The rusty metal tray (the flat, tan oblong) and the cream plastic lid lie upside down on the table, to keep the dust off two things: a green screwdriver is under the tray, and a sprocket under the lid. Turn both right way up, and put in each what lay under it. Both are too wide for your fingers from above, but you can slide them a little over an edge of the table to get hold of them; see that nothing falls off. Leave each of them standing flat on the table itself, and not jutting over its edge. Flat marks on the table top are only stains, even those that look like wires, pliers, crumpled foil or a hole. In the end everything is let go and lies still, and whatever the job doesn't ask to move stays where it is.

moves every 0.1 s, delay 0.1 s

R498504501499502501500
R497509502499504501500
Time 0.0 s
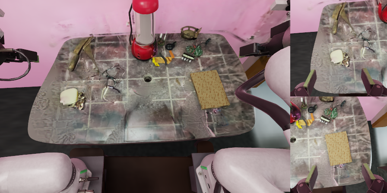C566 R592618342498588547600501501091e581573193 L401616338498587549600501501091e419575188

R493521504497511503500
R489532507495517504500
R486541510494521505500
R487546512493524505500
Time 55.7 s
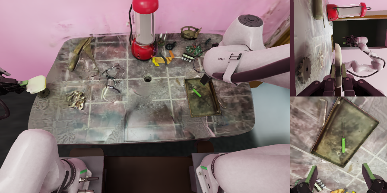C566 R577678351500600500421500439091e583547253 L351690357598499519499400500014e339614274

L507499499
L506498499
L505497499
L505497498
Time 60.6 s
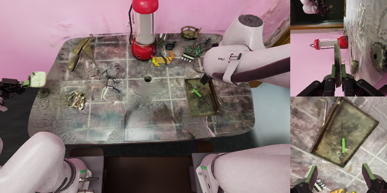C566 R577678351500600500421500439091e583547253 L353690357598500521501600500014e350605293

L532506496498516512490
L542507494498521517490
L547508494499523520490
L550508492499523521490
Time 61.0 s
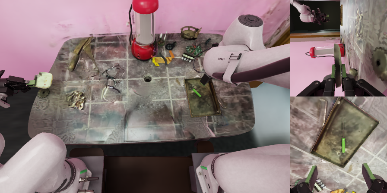C566 R577678351500600500421500439091e583547253 L362691357600507507494600497014e355603297

L550507489499523521490
L549508486500523521490
L547508484500522520490
L546508483500522520490
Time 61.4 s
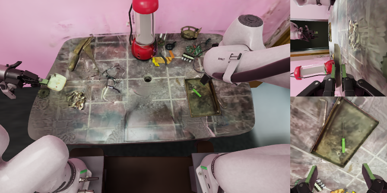C566 R577678351500600500421500439091e583547253 L376692358596523483476597498014e365595304

L545508483500523520490
L542509483500522519490
L540510485500521518490
L530513486501516515490
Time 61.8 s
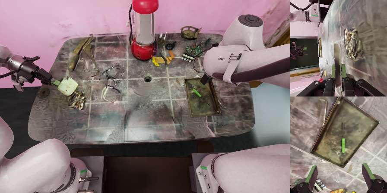C566 R577678351500600500421500439091e583547253 L390694357585537462461592503014e377588309

L520517488501511512490
L509518489502506508490
L501517489502503505490
L498513490502502504490
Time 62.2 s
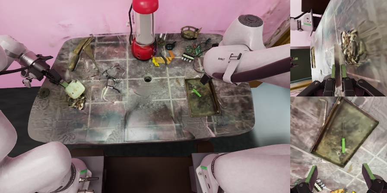C566 R577678351500600500421500439091e583547253 L397698355577544453454588507014e384585311

L497509492502502503490
L497508494502502503516
L498507494502502503516
L498507494502502503535
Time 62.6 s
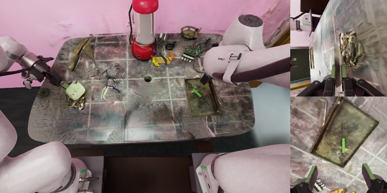C566 R577678351500600500421500439091e583547253 L397699355577544453453588507018e384585311

L499507494502502503527
L500505495502502502539
L502502497502501501530
L502501498502501501540
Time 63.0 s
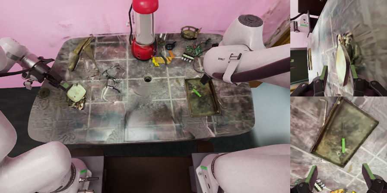C566 R577678351500600500421500439091e583547253 L397701354575546453452587508053e384585311

L502500498502501501533
L501500498502501500524
L501499497502501500515
L496497498502501501505
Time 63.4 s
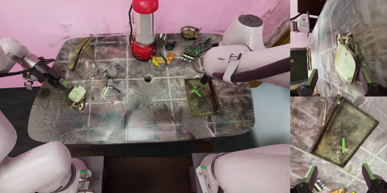C566 R577678351500600500421500439091e583547253 L397701354575546453451587508088e384585311

L491496499
L485494500504504503500
L479493501507507505500
L477493502511512508500
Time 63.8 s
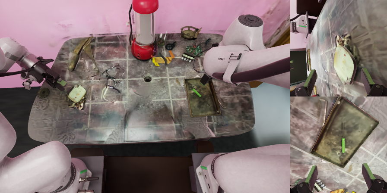C566 R577678351500600500421500439091e583547253 L395701353573548452450586510090e384584310

L476493502514516510500
L477494502515518512500
L480494500516520513500
L482495498516520513500
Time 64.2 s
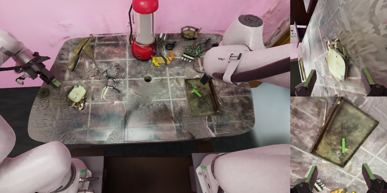C566 R577678351500600500421500439091e583547253 L387700354561561449444579527090e386580308

L483495496516520513500
L482495494516520513500
L481495493516520512500
L481494493517520511500
